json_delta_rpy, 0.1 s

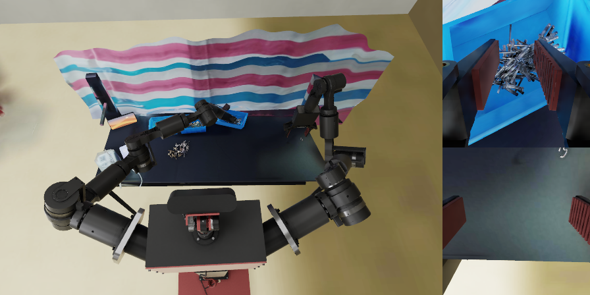R 439 -434 143, -1 0 -100, 1 -100 0, 86. L 621 -136 42, 35 -43 -83, -67 -74 9, 31. Camera -195 -32 1288, 45 -3 -89, -4 -100 1

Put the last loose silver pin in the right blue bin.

{"left": {"position": {"x": -0.2, "y": 0.3, "z": 5.8}, "grip": 0.45}}
